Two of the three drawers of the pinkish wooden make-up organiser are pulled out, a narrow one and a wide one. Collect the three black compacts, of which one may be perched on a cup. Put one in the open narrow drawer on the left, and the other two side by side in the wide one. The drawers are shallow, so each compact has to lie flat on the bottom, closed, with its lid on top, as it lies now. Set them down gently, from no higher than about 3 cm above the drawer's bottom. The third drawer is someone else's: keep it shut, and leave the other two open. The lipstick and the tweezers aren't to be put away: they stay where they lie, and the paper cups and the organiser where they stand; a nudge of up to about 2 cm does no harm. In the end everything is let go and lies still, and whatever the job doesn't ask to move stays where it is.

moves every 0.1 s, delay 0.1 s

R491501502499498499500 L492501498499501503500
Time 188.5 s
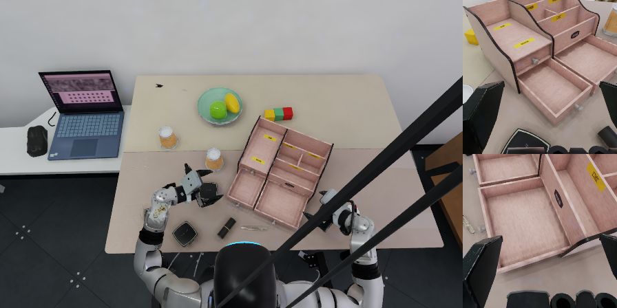C562 R564710320446559561569489572082e587699253 L492708335587530540541505409082e443710276

R482501505499496499500 L483502495498502506500
R469503507498494498500 L473504493497502510500
R462505508497493498500 L469506492497503512500
R463507507496493498500 L470506492497503511500
R463510506495493498500 L471508492496503511500
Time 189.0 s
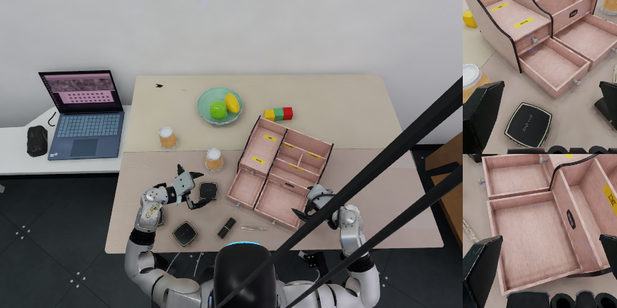C562 R554709324444560557564487576082e587698259 L483710332583542536537506407082e439705274

R463512506494492497500 L470511491496503511500
R461513507494492497500 L468513491496503512500
R475513503495495498500 L479508494497502508500
R474514502495495498500 L479508495497502509500
R469512505496494497500 L475511494497502510500e492483493
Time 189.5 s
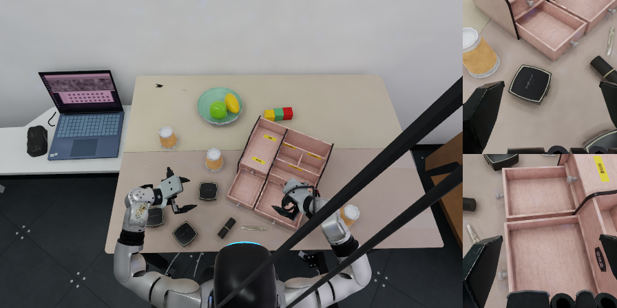C562 R539712327440564548555489583082e584698270 L472714329578556529531506405082e435700271

R461511509496492497500 L468513493497503513500e490480492
R477512505496496497500 L480507494498503507500
R479514506496496497500 L482508494497503506500
R473512508497495497500 L477509493497502508500
R464511511498493496500 L469512493497502512500
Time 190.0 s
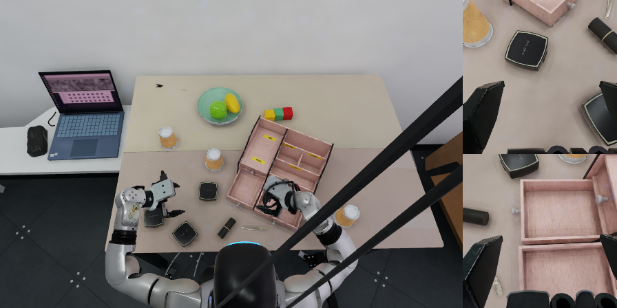C562 R525716329437568538546493589082e577699280 L462719325570568523526505404082e433695269

R478510507498496496500 L478508496498502509500e496486497
R479511508498496496500 L478509495498502509500e497485498
R473510510499495497500 L476511493497502509500
R463510512499493497500 L472515492496502511500
R477508508500495497500 L479509495498501508500
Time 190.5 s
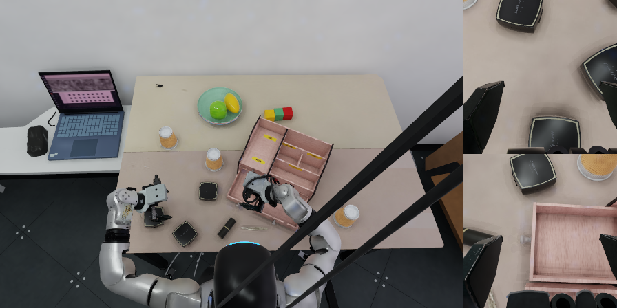C562 R511721332436571530537495593082e568700289 L452725322560578516521504402082e432691268

R478508508500495497500 L477508495498501509500
R472508510500494497500 L474509494498502510500e499491501
R462509512499492497500 L469513492497502512500e500490502
R477507509500495497500 L478509494497501508500
R481507509500496497500 L485507495498500505500
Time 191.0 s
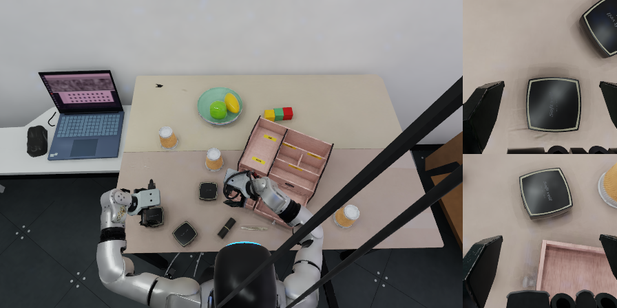C562 R499725335436574522529497596082e557699296 L442729320549587511516503401082e432689269

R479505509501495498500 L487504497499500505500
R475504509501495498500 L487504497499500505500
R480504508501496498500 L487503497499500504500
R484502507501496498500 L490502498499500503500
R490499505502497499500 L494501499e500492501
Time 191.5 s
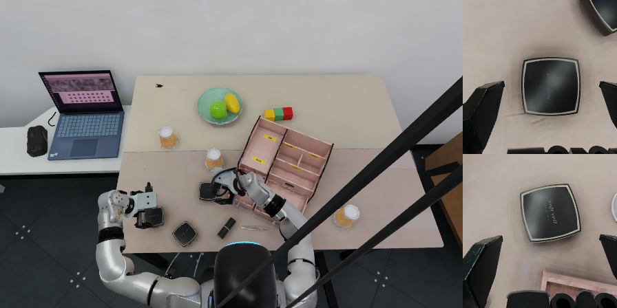C562 R489729337437576516523499597082e547698298 L437732318543590508514502401082e432689269

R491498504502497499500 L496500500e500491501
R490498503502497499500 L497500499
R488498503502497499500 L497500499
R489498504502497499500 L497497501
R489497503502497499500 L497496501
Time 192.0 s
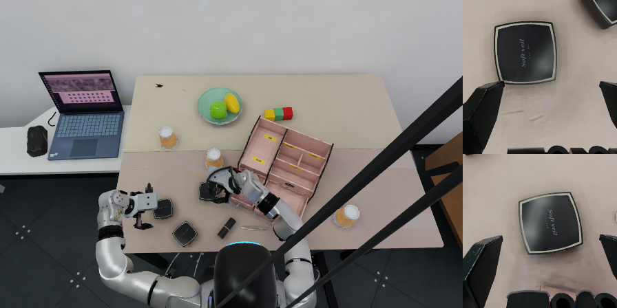C562 R486731339437577514521500598082e543697299 L437733317541591505513500401082e432687270

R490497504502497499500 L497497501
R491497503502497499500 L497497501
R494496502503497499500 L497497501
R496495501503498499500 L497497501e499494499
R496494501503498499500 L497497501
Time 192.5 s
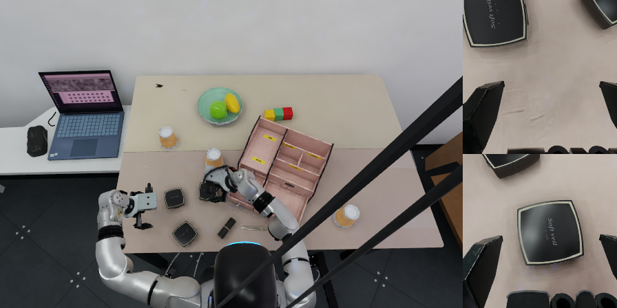C562 R484732339437577512519500598082e539696299 L436733317541591506513500401082e432687270

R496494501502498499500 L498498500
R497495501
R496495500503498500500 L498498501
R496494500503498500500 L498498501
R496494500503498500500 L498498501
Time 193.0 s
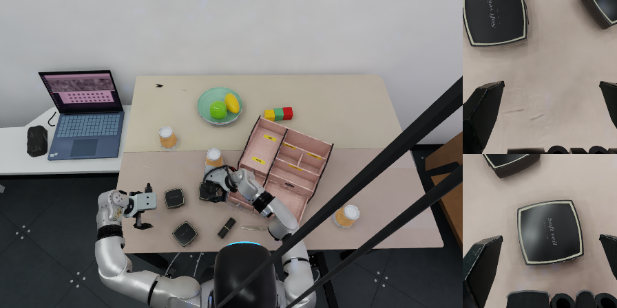C562 R484732339437577512519500598082e539696299 L436733317541591506513500401082e432686270

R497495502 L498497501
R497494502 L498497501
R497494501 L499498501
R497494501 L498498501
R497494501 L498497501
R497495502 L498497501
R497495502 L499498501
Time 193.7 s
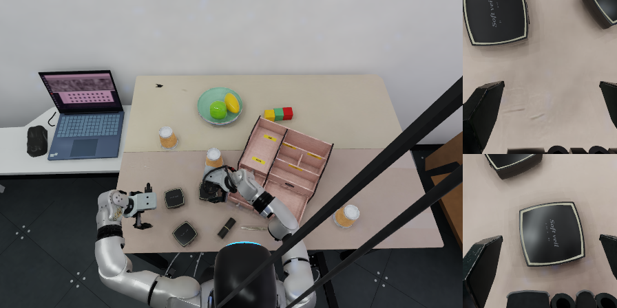C562 R483732339437577512518500598082e539696299 L436733317541591506513500401082e432686270

R494502503506498499500 L499498501
R490509504510497498500 L499498500
R489515504509497498500 L498498500
R490517504507497498500 L498498500
R492515503505498499500 L499498500
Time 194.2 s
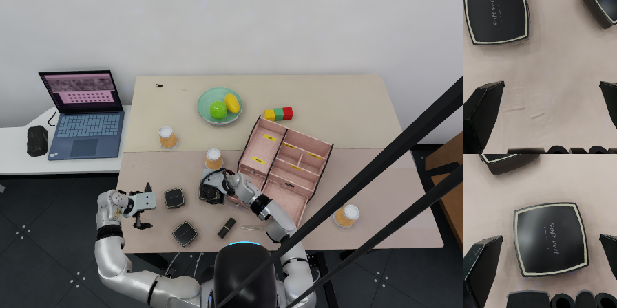C562 R481737340438577516518494598082e538698298 L436733318541591506514501401082e432686270

R495513503504498499500 L499498500
R496507502503498499500 L499498500
R496502502503498499500 L498499500
R496499501503498499472 L498499500
R495497500502498499472 Le500494500
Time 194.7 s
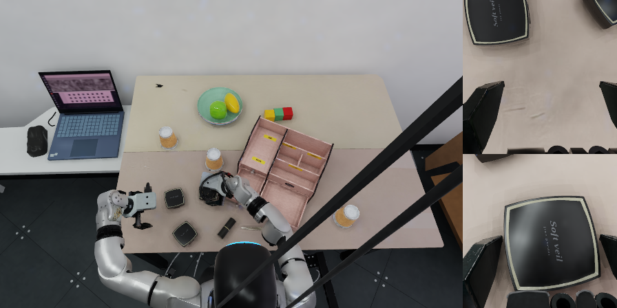C562 R481742341438577517518492598082e535700297 L436733317541591506514501401082e432685270

R495497500502498499484 Le500494500
R496497499502498499485
R496497499502498500485 L498501499
R496496499502498500485 L498499501
R496497500502498499490 L498498501
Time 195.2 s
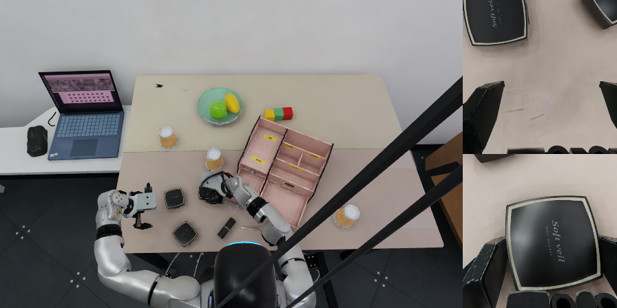C562 R481743341438577518518492598069e535700297 L436733317541591506514501401082e432684270

R496497499
R496489500
R496481500
R502468499502500500490 L504498506501498500500
R506458499502503501490 L510498511
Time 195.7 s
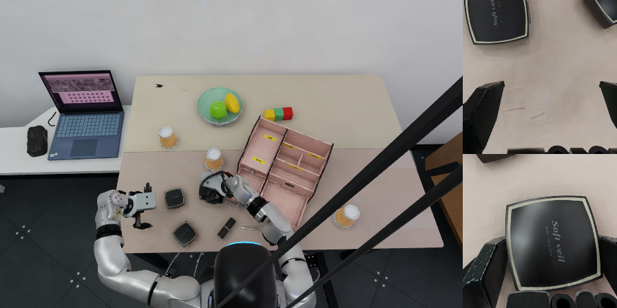C562 R482741341439578518518492598069e536700298 L436733318541591507514501401082e432684271

R503466497 L509499509
R505468494501502501490 L512500511499498500500
R513466495502503501490 L515498515499497501500
R521461495502504501490 L520497520499496501500
R510472494 L512499512499497501500
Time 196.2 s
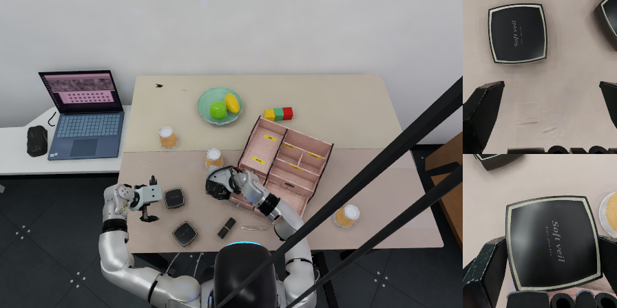C562 R488729341441578522525491597069e544697299 L441731323542590509518502402082e433684273

R514479493501502501490 L512501512499497501500
R521481492501503501490 L515501516500497501500
R532478493501505501490 L520500521500497501500
R517482494 L512500514e508495512
R518487493502502502490 L506503510500497502500e506495509
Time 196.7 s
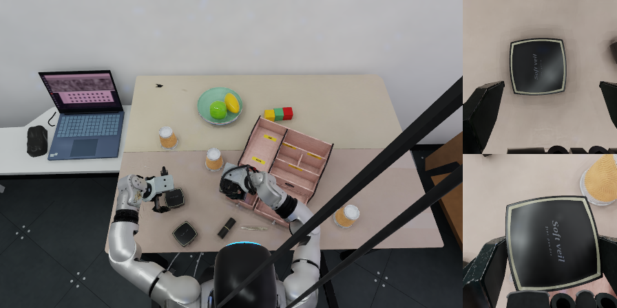C562 R501721339444578527533491594069e555695297 L449730331541590510522501402082e437685279

R524492493501503502490 L505507506
R534492493501505501490 L508510507499498500500
R520490495502502502490 L507505507
R520494495502502502490 L504501504
R525497494502503502490 L501499502
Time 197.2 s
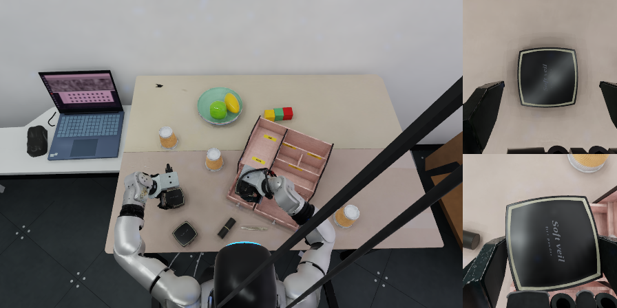C562 R514721336445578530540493591069e565696293 L451733334540591511524500403082e439685282

R534499495502505501490 L502499502
R519495497503502502490 L502499502
R516496498503501502490 L502499502
R517498497503501502490 L502499502
R521500498503503501490 L502499502
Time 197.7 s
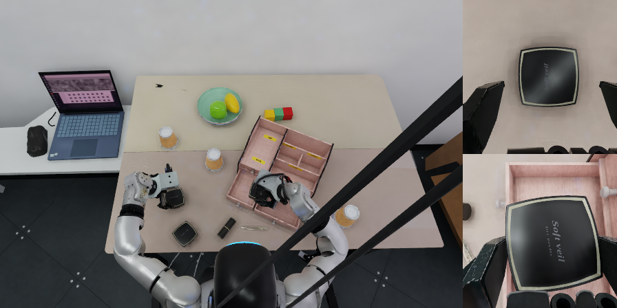C562 R527724334447578533546494588069e573698286 L451733334540591511525501403082e439685282

R515498499503502502490 L503499501
R511496500503501502490 L503499501
R506495501503500501490 L502499501
R503497501
R503499501 Le501494501
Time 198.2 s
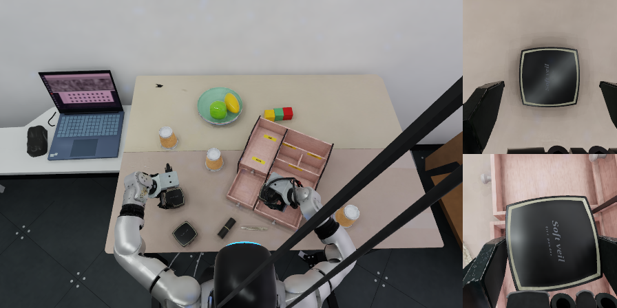C562 R534726333448578535550494586069e578699280 L451733334540591511525501403082e439685282

R504500501502500501490 Le501494501
R505500502
R505500502502501500490 L499502499
R505500503
R503498503
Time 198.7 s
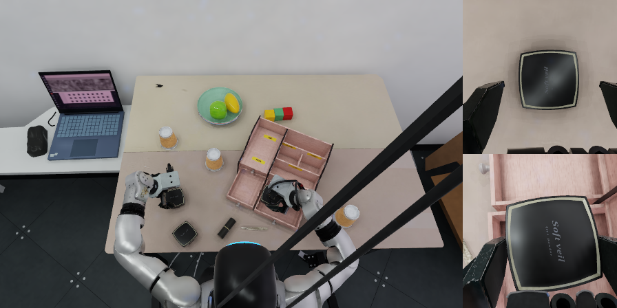C562 R536729332448578535550495586069e579699278 L452733334540591511524501403082e439683283

R502496504
R502495504
R501495504
R501495504
R501495503
R501495503
R501495504
R501494504
R500494504
R500495504
R500495504
R500495503
R500495503
R502497505503502500490 L501509500500499500500
R503499506504503500490 L502518500500498500500
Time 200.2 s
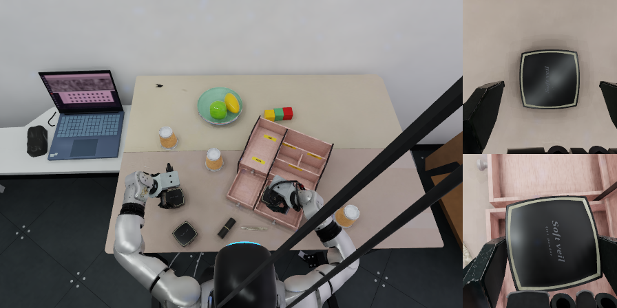C562 R536729332448578535550495586069e579700278 L452733334540591511525501403082e439684283

R504500507504504500490 L503525500
R503500507505504499490 L505527500
R502505506504502499490 L503524500
R500511505504501500490 L502521499
R499514505503500500490 L502515499
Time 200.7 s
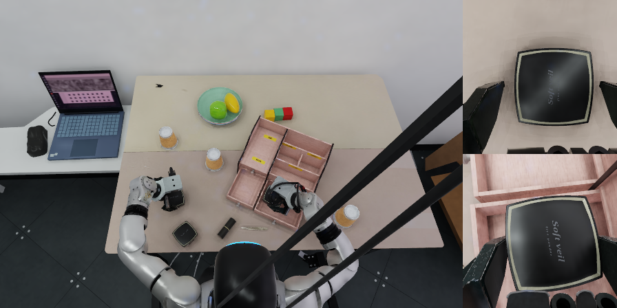C562 R538733333450577539555493583069e579702276 L452742335540591512526502404082e440688284

R499515504 L502510498
R499511504 L501506498499500500471
R499509503 L501505498498500500471
R498503503503499500514 L501504498498500500484
R498499503503499500506 L501504498499500500487
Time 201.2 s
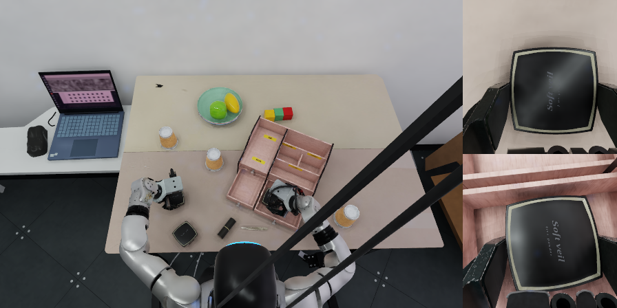C562 R538739333450577540556493583070e578705275 L452744335540591513527502404067e441689284

R498498502 L501504498499500500487
R499497502 L501504498499500500487
R498497502 L500504498
R498497503 L501504497
R498497503 L501504497
R498497502 L501496498
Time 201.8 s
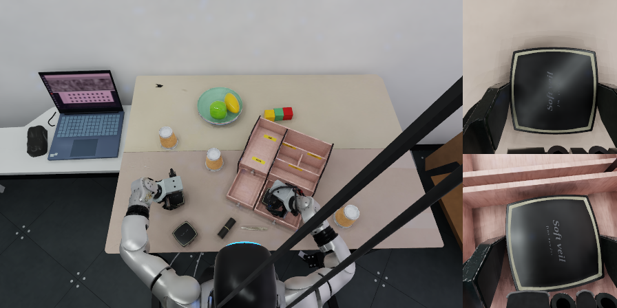C562 R538740333450576541555492583075e578705275 L452744335540591513527502404067e441689284

R498497502 L500488498
R498488502 L514482499499502501490
R497480502 L528481502
R498481502 L526488501
R497480502 L527491501499502500490
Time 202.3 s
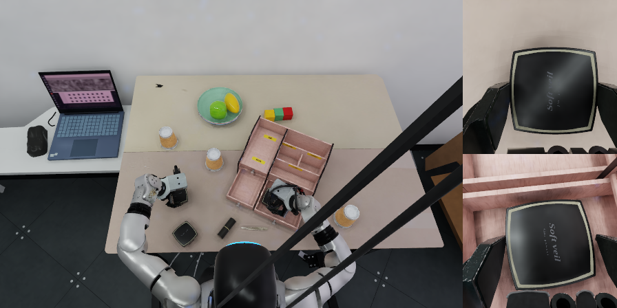C562 R538737334451577542555491583075e578704275 L457738335539591512526502403067e441686284

R498477501 L533489502499503499490
R498473501 L541486503500504499490
R498481501 L528491502
R498484495499495499500 L528492502500503500490
R498484490499491498500 L534490503
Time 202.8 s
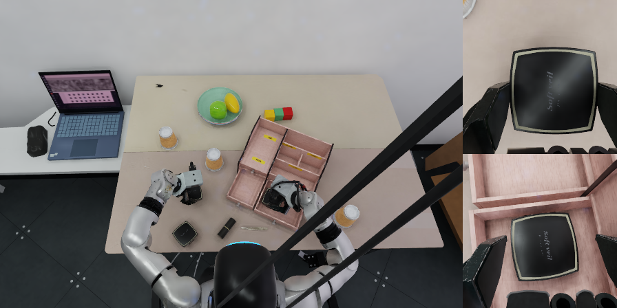C562 R538729334450577541555491583075e579701277 L470735337540591510523501403067e444683288

R497482487499488497500 L542487504500504500490
R496488490499491498500 L528491502
R496490489499490498507 L527491503
R496490486498489498507 L532490504501502499490
R497488483499487497505 L542488506501503499490
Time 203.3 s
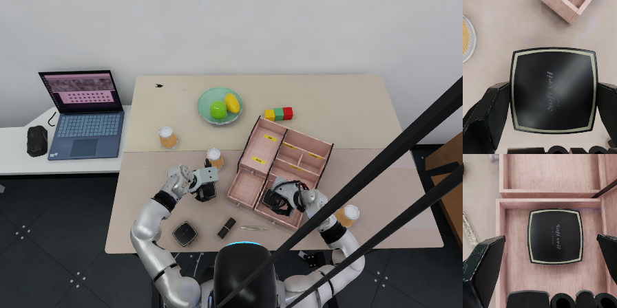C562 R538725328449580532543492590079e581696277 L483731338539592508520500402067e450682292

R496490488500491498500 L528491505
R496491488499490498500 L526492505501501500490
R497491485498489498500 L531492505501502499490
R498490482499487497500 L542490506501503499490
R497493487500491498500 L527492505
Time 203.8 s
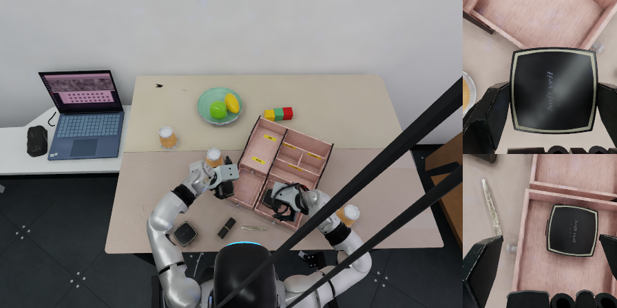C562 R538721322449583521528493596081e583691275 L499729340540591506515500401067e460681297

R497494488499491498500 L522494505501501500490
R498493488499492498500 L522496505
R499493487499491498500 L526496505
R498494488499492498500 L520496505502502500490
R498495491499494499500 L515496505
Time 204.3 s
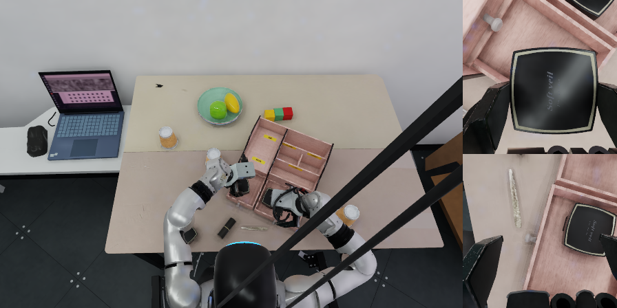C562 R538720315450586513515494599081e584689274 L510728341541591505513499401067e471681300

R499496494500496499500 L511497504
R499495494500496499500 L508499503
R499495493499495499500 L507501502
R499494492499494499500 L507502502
R500494493499494499500 L507503502
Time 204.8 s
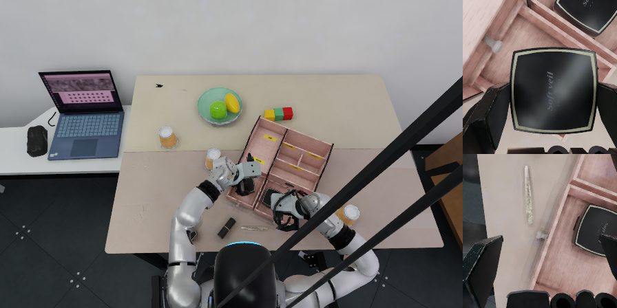C562 R538719312451587507508496600081e585687273 L515729342542591504513499401067e476682300

R500495492499495499500 L507503502
R499495493500495499500e501488497 L506504502501502502490
R499496496500497499500e501490498 L503503501
R499498498
R498500499
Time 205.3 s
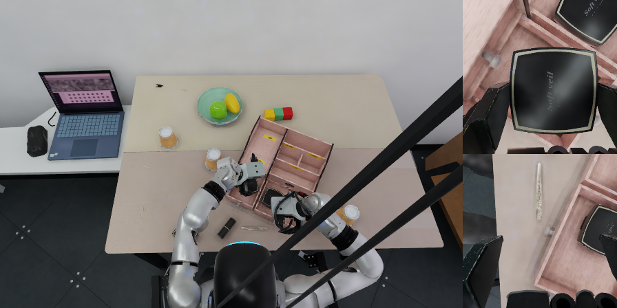C562 R538717309453588503501497600081e585684272 L518730342542591504512499401067e479683300

hold
hold
hold
hold
hold
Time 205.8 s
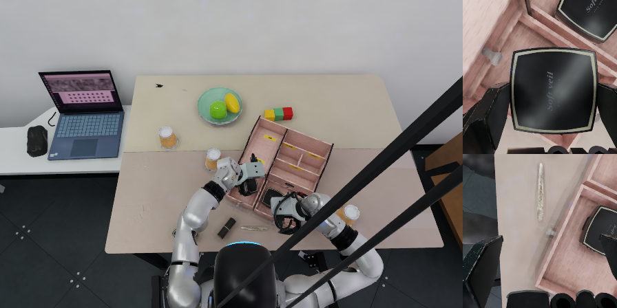C562 R538717309453588502501498600081e585684272 L517731342541591505512500401067e479683300

hold
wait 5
L499502501501499499490
L498505502501498498490
L498512501
L499518500
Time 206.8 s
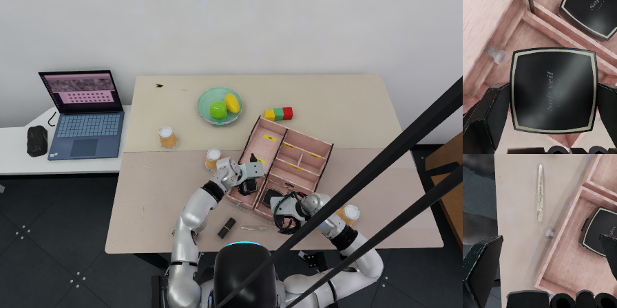C562 R538717309452588503501498600081e585684272 L516731343541591507512502401067e479683300

L500520499
L502520499
L501517500
L501514500
Re500494498 L499509500500500500514
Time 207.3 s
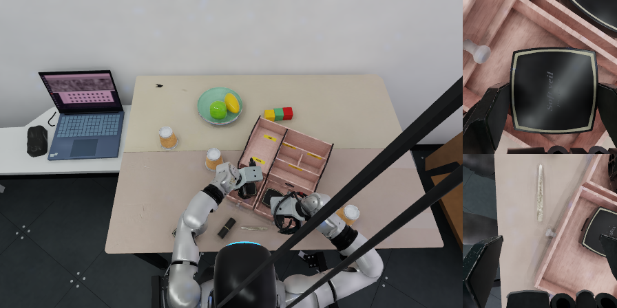C562 R538717309452588503501498600081e585683272 L517738343542591506512501401067e479687300

Re500494498 L499506499500500500507
L499504499
L498504499
L498504499
L498504499
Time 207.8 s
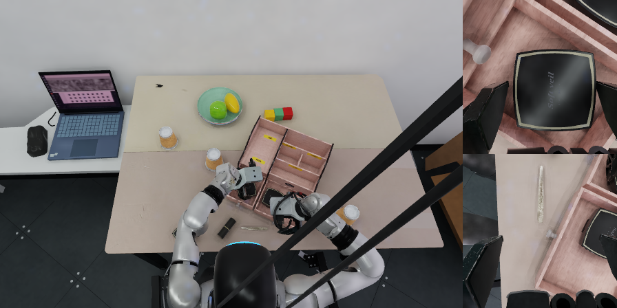C562 R537717309452588502500498600081e585682272 L517739343542590507512502401074e479688299

L498504499
L498504499
L498504498
L499496498
L499487498
L500476499
L501470498
L487476496498496498508
